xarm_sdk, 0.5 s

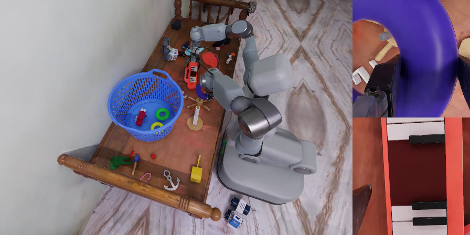R 457 -493 69, -5 25 -97, 98 21 0, 85. L 265 -94 257, 3 -36 -93, -41 85 -34, 39. Camera 241 638 1180, 16 -49 -86, -95 -31 0
right.set_servo_cartesian([456.5, -492.8, 68.9, -180.0, -14.7, 102.0])
right.set_gripper_position(709)
left.set_servo_cartesian([265.0, -94.1, 257.2, -160.1, -7.0, -156.9])
left.set_gripper_position(329)

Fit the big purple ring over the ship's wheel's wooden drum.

right.set_servo_cartesian([456.4, -492.9, 68.8, -179.9, -14.6, 102.0])
right.set_gripper_position(710)
left.set_servo_cartesian([292.8, -125.3, 206.4, -161.9, -11.1, -166.5])
left.set_gripper_position(0)
